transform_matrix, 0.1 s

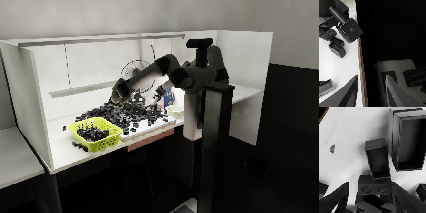R 502 -88 21, 7 -9 -99, 71 70 -1, 57. L 412 113 151, -21 -81 -55, -97 14 18, 36. Camera -848 990 753, 72 -60 -34, -64 -77 0
right matrix: -0.697 0.713 0.074 0.502 0.707 0.701 -0.090 -0.088 -0.116 -0.011 -0.993 0.021; gripper: 0.057
left matrix: 0.069 -0.975 -0.212 0.412 -0.573 0.136 -0.808 0.113 0.817 0.177 -0.549 0.151; gripper: 0.036

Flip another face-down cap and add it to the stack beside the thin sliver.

right matrix: -0.702 0.707 0.087 0.504 0.703 0.708 -0.073 -0.085 -0.113 0.010 -0.994 0.016; gripper: 0.059
left matrix: 0.069 -0.975 -0.213 0.411 -0.573 0.136 -0.808 0.112 0.817 0.178 -0.549 0.151
